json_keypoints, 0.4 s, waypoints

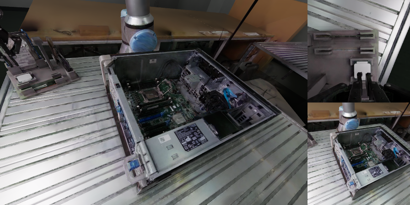R 93 -493 92, 0 1 -100, 36 -93 -1, 10. Camera 661 -230 409, -55 38 -74, 42 90 15
{"arm": {"points": [93.6, -494.0, 212.5, 87.7, -478.6, 92.6, 98.6, -507.0, 92.3]}}

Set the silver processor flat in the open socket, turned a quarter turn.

{"arm": {"points": [93.0, -493.4, 191.0, 80.2, -459.9, 71.1, 105.8, -525.8, 70.8]}}
